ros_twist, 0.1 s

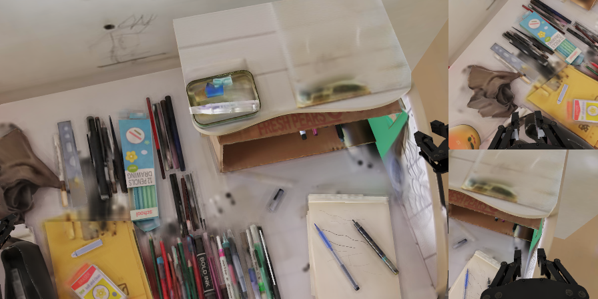R 404 -226 198, 65 33 -69, 46 -89 1, 22. L 344 367 174, 48 -30 -82, -62 -78 -8, 22. Camera 150 80 905, 34 -3 -94, -8 -100 0

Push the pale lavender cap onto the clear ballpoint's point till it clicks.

right_twist: {linear: {x: -0.173, y: 0.153, z: -0.150}, angular: {x: -0.08, y: 0.23, z: 0.05}}
right_gripper: {position: 0.021}
left_twist: {linear: {x: -0.038, y: -0.137, z: -0.122}, angular: {x: 0.63, y: 0.61, z: -0.62}}
left_gripper: {position: 0.021}
